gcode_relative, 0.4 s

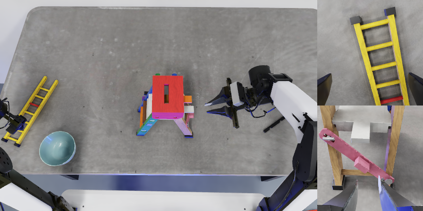R 336 -147 111, -3 84 -55, 100 3 -1, 22. L 285 505 95, -2 5 -100, 53 85 3, 80. Camera 13 15 839, 41 1 -91, 2 -100 0

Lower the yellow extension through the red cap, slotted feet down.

T1 G91 G1 X0.0 Y0.0 Z0.0 A0.0 B0.0 C0.0 S22.3
T2 G91 G1 X-18.4 Y27.3 Z-27.3 A-1.9 B0.0 C9.8 S81.2
